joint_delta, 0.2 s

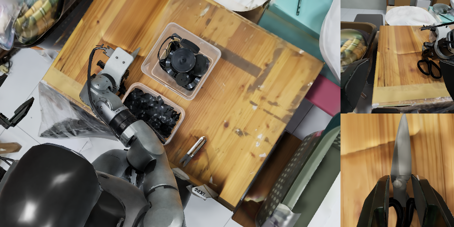R joints -67 22 48 49 86 0 -67, 296 113 28, 54 -1 -84, -31 -93 -19, 23. L joints 11 18 79 -40 -24 49 -83, 154 284 196, 90 -35 -25, -36 -93 4, 82. Camera 186 -147 905, 4 11 -99, 31 -95 -9

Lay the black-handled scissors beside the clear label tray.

R499526513553486483544477
